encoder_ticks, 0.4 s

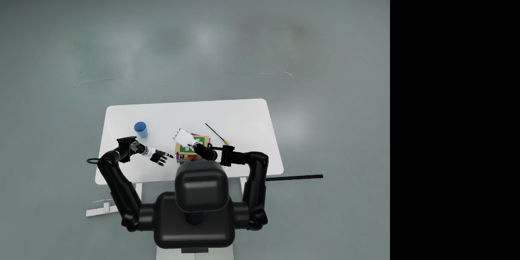R joints 77 -15 -2 87 -119 3 -22, 436 84 167, 10 43 -90, 50 76 42, 31, tips -45 121 184, -47 173 203, -49 123 148, -68 130 138, -88 137 128. L joints -86 32 43 -66 -44 -36 30, 359 130 120, -2 -100 -1, 23 0 -97, 34, tips 36 110 189, 39 180 200, 43 125 148, 65 130 140, 85 134 133. Camera -90 -7 1309, 47 0 -88, -1 -100 0
2925,1881,2027,3040,693,2081,1802,31,-45,121,184,-47,173,203,-49,123,148,-68,130,138,-88,137,128,1072,2407,2539,1297,1544,1637,2389,34,36,110,189,39,180,200,43,125,148,65,130,140,85,134,133

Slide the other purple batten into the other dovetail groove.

2940,1872,2037,3055,705,2095,1806,36,-45,122,184,-47,173,203,-49,123,148,-68,130,138,-88,137,128,1060,2397,2560,1300,1533,1626,2379,41,36,110,189,39,180,200,43,125,148,65,130,140,85,134,133
